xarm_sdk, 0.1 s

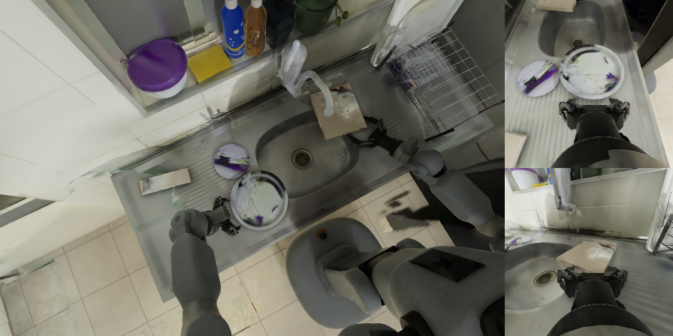R 515 -213 10, 87 30 -39, 33 -95 -1, 102. L 424 370 7, -1 -42 -91, -100 1 0, 102. Camera 362 340 1076, 17 -10 -98, -46 -89 1
right.set_servo_cartesian([515.3, -213.5, 10.4, -179.1, -67.2, 18.2])
right.set_gripper_position(850)
left.set_servo_cartesian([423.9, 369.8, 7.3, 179.8, -24.8, -90.7])
left.set_gripper_position(850)

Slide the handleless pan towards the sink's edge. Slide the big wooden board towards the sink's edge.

right.set_servo_cartesian([532.2, -194.0, 11.8, -179.0, -67.2, 18.5])
left.set_servo_cartesian([423.3, 345.3, 8.4, 179.8, -25.0, -91.0])
